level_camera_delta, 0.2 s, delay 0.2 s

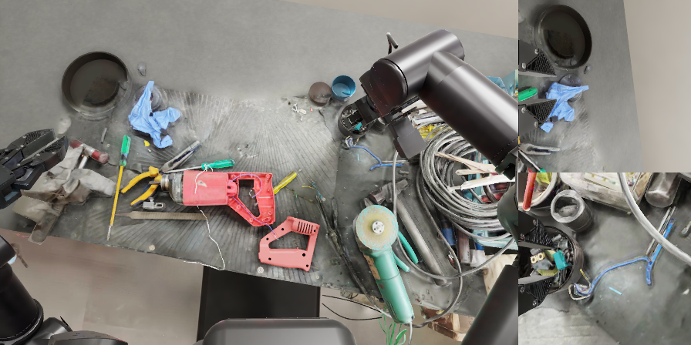R 250 823 302, 1 99 14, -87 8 -48, 33. L -400 645 193, 39 58 72, 89 -3 -46, 27. Camera 866, 0 98 19, 100 0 0

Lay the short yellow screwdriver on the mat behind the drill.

R499490497499501500503 L500500500500500500499
